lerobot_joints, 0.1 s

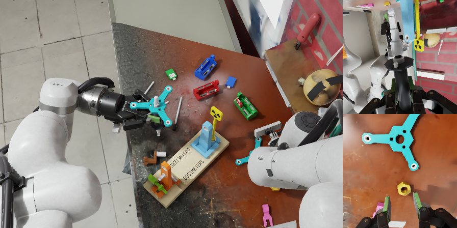R joints -2 0 -18 -158 0 158 -31, 366 -362 66, 0 0 -100, 21 -98 0, 46. L joints 3 56 -7 -73 -67 71 -48, 581 -46 219, -50 -87 0, 87 -50 -1, 23. Camera 2 62 1208, 50 -13 -86, -25 -97 0
{"right_j1.pos": -2.0, "right_j2.pos": -0.1, "right_j3.pos": -17.9, "right_j4.pos": -158.3, "right_j5.pos": -0.2, "right_j6.pos": 158.0, "right_j7.pos": -30.5, "right_grip.pos": 52, "left_j1.pos": 3.3, "left_j2.pos": 55.9, "left_j3.pos": -6.7, "left_j4.pos": -72.9, "left_j5.pos": -66.5, "left_j6.pos": 70.5, "left_j7.pos": -47.6, "left_grip.pos": 26}

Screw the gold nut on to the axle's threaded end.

{"right_j1.pos": -2.2, "right_j2.pos": 0.6, "right_j3.pos": -18.1, "right_j4.pos": -158.6, "right_j5.pos": 1.5, "right_j6.pos": 159.0, "right_j7.pos": -33.5, "right_grip.pos": 53, "left_j1.pos": 3.3, "left_j2.pos": 55.9, "left_j3.pos": -6.7, "left_j4.pos": -72.9, "left_j5.pos": -66.5, "left_j6.pos": 70.5, "left_j7.pos": -47.6, "left_grip.pos": 0}
